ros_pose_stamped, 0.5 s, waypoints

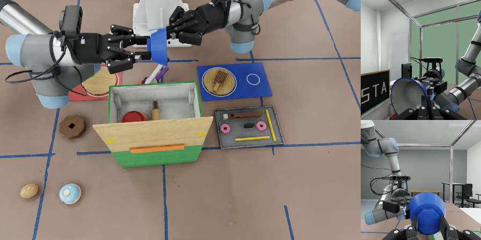R 434 -36 349, 1 100 0, 100 -1 0, 44. L 390 8 350, 41 -91 -1, -91 -41 0, 4. Camera 844 2 810, -41 7 -91, 6 100 4
right_pose: {position: {x: 0.4337, y: -0.0361, z: 0.3491}, orientation: {x: -0.501, y: -0.498, z: -0.503, w: 0.498}}
right_gripper: {position: 0.0443}
left_pose: {position: {x: 0.3903, y: 0.0076, z: 0.3498}, orientation: {x: 0.595, y: -0.386, z: 0.592, w: 0.382}}
left_gripper: {position: 0.0044}

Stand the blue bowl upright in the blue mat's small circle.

right_pose: {position: {x: 0.4241, y: -0.0859, z: 0.3477}, orientation: {x: -0.522, y: -0.479, z: -0.520, w: 0.477}}
right_gripper: {position: 0.0344}
left_pose: {position: {x: 0.3788, y: 0.0300, z: 0.3483}, orientation: {x: 0.604, y: -0.396, z: 0.587, w: 0.365}}
left_gripper: {position: 0.0000}
